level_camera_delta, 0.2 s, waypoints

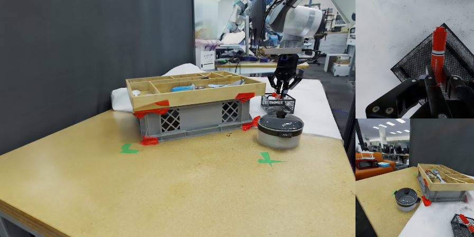R 410 249 888, -24 93 -29, -69 5 73, 16. Camera 312, -1 35 94, 100 4 0

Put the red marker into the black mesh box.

R497522507503500503484
